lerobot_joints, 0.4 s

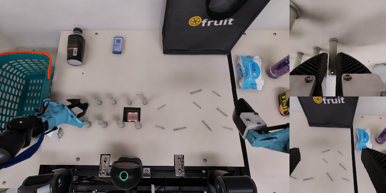R joints 1 40 -68 0 71 0, 199 -282 332, 77 2 -64, 4 -100 2, 96. L joints 7 74 -22 -63 27 -89, 269 227 45, 51 -33 -80, 50 86 -4, 13. Camera 107 -24 691, 29 1 -96, 1 -100 -1
{"right_j1.pos": 0.6, "right_j2.pos": 40.0, "right_j3.pos": -67.5, "right_j4.pos": -0.4, "right_j5.pos": 71.5, "right_j6.pos": -0.5, "right_grip.pos": 100, "left_j1.pos": 6.7, "left_j2.pos": 73.8, "left_j3.pos": -22.3, "left_j4.pos": -62.9, "left_j5.pos": 26.6, "left_j6.pos": -88.7, "left_grip.pos": 13}

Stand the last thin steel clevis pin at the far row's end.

{"right_j1.pos": 0.6, "right_j2.pos": 40.0, "right_j3.pos": -67.5, "right_j4.pos": -0.4, "right_j5.pos": 71.5, "right_j6.pos": -0.5, "right_grip.pos": 100, "left_j1.pos": 6.8, "left_j2.pos": 74.1, "left_j3.pos": -22.2, "left_j4.pos": -64.5, "left_j5.pos": 23.5, "left_j6.pos": -87.2, "left_grip.pos": 0}
